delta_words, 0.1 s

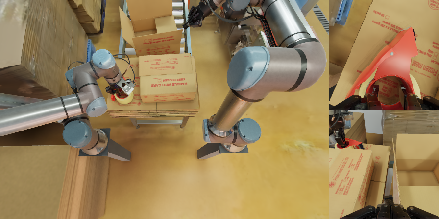R 110 653 725, -67 74 -10, -16 -2 99, 1. L -233 827 425, 1 100 3, 92 -2 38, 36. Camera 1822, 0 93 36, 100 0 0

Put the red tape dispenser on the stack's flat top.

R right 0 tipaway 0 close 1 L down 4 tipaway 0 open 27
